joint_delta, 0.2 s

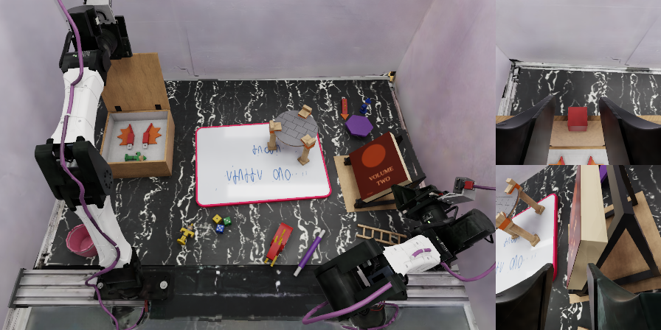R joints -66 48 14 5 -71 7, 219 -399 153, 98 11 -16, 1 -84 -54, 35. L joints 6 114 116 -23 3 1, 583 363 316, 93 5 -36, 6 -100 1, 47. Camera -168 12 930, 51 -1 -86, 0 -100 1

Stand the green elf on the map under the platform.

R500500500500500500501 L502453461498501504501
